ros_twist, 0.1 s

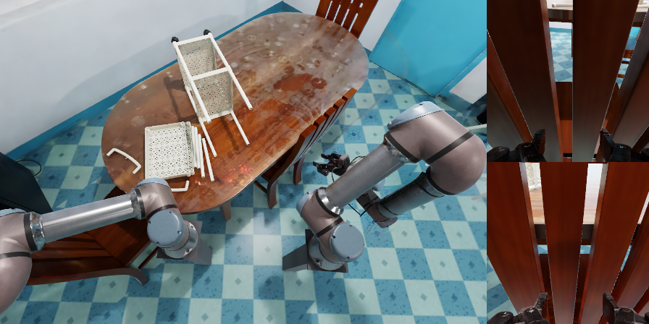R 455 -326 -40, 59 63 -50, 73 -68 -1, 64. L -113 935 -80, 72 -40 -57, -49 -87 0, 63. Camera -146 44 1021, 46 2 -89, 7 -100 2

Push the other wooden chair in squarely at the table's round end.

right_twist: {linear: {x: 0.000, y: 0.000, z: 0.000}, angular: {x: 0.00, y: 0.00, z: 0.00}}
right_gripper: {position: 0.063}
left_twist: {linear: {x: -0.004, y: -0.001, z: -0.002}, angular: {x: 0.00, y: 0.00, z: 0.00}}
left_gripper: {position: 0.063}
